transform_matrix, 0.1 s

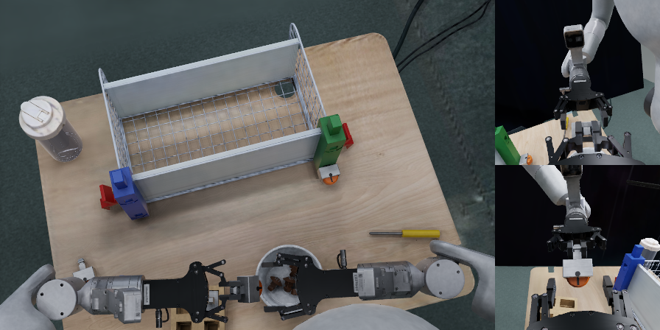R 215 9 254, 20 98 -2, 96 -19 19, 60. L 222 71 277, -21 -98 2, -96 20 -19, 12. Camera 110 77 1217, 30 -8 -95, -25 -97 0
right matrix: -0.179 0.963 0.200 0.215 0.053 -0.194 0.980 0.009 0.983 0.185 -0.016 0.254; gripper: 0.060
left matrix: -0.183 -0.960 -0.211 0.222 0.055 0.204 -0.977 0.071 0.982 -0.191 0.015 0.277; gripper: 0.012

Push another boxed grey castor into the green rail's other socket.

right matrix: -0.178 0.962 0.209 0.216 0.053 -0.203 0.978 0.017 0.983 0.185 -0.015 0.257
left matrix: -0.183 -0.960 -0.211 0.222 0.054 0.205 -0.977 0.071 0.982 -0.190 0.014 0.277; gripper: 0.000
